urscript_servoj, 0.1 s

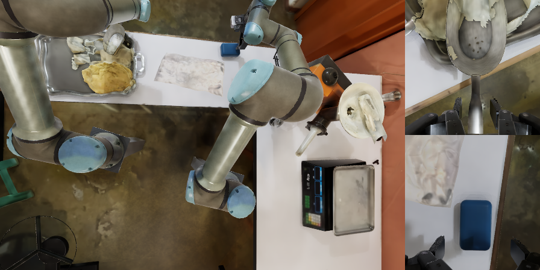R joints 92 -38 74 -125 -90 68, 745 -124 139, 0 1 -100, 91 41 0, 87. L joints 93 -44 95 -141 -91 12, 644 454 90, 0 1 -100, 14 99 1, 42. Camera 137 41 1051, 7 -16 -98, 32 -93 18
servoj([1.6009, -0.6710, 1.2847, -2.1860, -1.5767, 1.1934]) # right
rq_move(1) # right
servoj([1.6310, -0.7613, 1.6503, -2.4692, -1.5796, 0.2122]) # left
rq_move(133) # left

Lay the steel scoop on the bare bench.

rq_move(0) # right
servoj([1.6305, -0.7422, 1.6478, -2.4831, -1.5793, 0.2117]) # left
rq_move(150) # left
